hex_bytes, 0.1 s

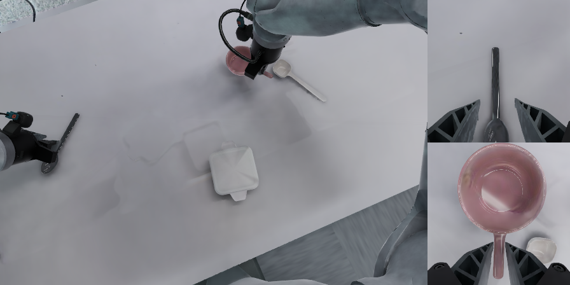R 113 748 404, 1 100 0, 53 -1 85, 12. L -380 764 227, 16 90 41, 93 0 -36, 37. Camera 821, 0 96 28, 100 0 0

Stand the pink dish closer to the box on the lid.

7B575B7EE80F81F7DFFFF8008008008008008008A3
